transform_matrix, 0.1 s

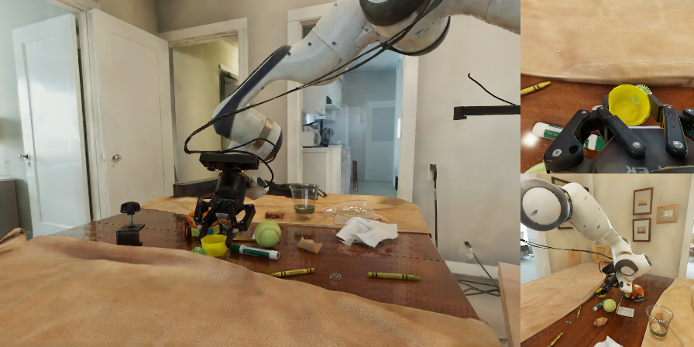R 627 105 43, -27 71 -65, 92 39 4, 59. Camera 187 530 250, 59 -80 -11, -80 -59 -2
matrix: -0.285 0.919 -0.272 0.627 0.589 0.392 0.706 0.105 0.756 0.041 -0.653 0.043; gripper: 0.059

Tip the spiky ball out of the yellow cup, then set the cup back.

matrix: -0.247 0.923 -0.294 0.623 0.593 0.384 0.708 0.109 0.766 0.001 -0.642 0.032; gripper: 0.019
